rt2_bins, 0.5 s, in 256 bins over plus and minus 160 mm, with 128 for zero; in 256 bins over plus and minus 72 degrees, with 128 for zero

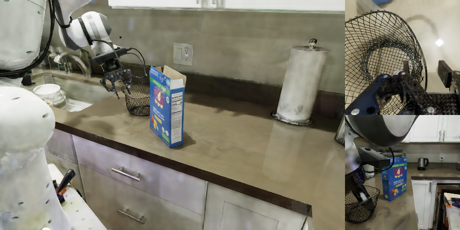R 462 311 95, 9 -45 -89, -89 37 -28, 47. Camera -29 -479 452, 63 63 -45, 71 -70 1

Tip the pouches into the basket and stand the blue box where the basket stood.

0 125 132 167 117 133 133 91
